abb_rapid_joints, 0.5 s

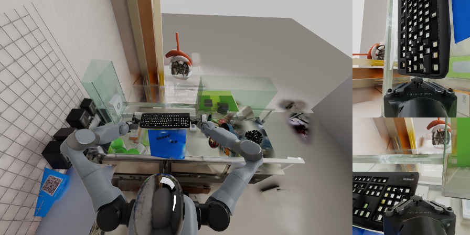R joints -147 -50 86 78 121 -11 7, 743 -177 36, 71 35 -61, 29 -94 -20, 0. L joints 127 52 -48 -84 -52 1 -3, 723 287 34, 75 -21 -62, -64 -3 -76, 0. Camera -48 -32 1054, 62 -1 -78, 2 -100 3
T_ROB_R: MoveAbsJ [-147.0,-50.1,85.7,77.8,121.3,-10.9,7.0], vmax, fine, tool0;
T_ROB_R: g_MoveTo 0.0;
T_ROB_L: MoveAbsJ [127.1,51.7,-47.6,-84.4,-52.2,1.2,-3.5], vmax, fine, tool0;
T_ROB_L: g_MoveTo 0.0;

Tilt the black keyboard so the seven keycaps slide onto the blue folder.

T_ROB_R: MoveAbsJ [-150.3,-57.8,86.6,64.3,124.4,-18.0,1.7], vmax, fine, tool0;
T_ROB_L: MoveAbsJ [133.9,56.4,-50.9,-71.6,-56.0,-3.3,5.7], vmax, fine, tool0;
